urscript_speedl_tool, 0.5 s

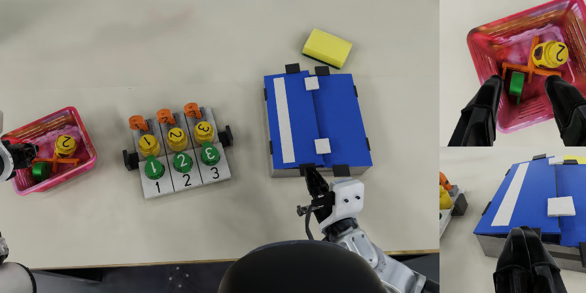R 164 604 220, -31 19 93, 95 11 29, 0. L -354 561 247, -13 82 56, 98 4 17, 34. Camera 682, 0 91 41, 100 0 0

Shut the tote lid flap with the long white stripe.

speedl(in_tool([-0.017, 0.006, -0.005, 0.00, 0.00, 0.00]), a=5) # right
rq_move(255) # right
speedl(in_tool([0.000, 0.000, 0.000, 0.00, 0.00, 0.00]), a=5) # left
rq_move(148) # left
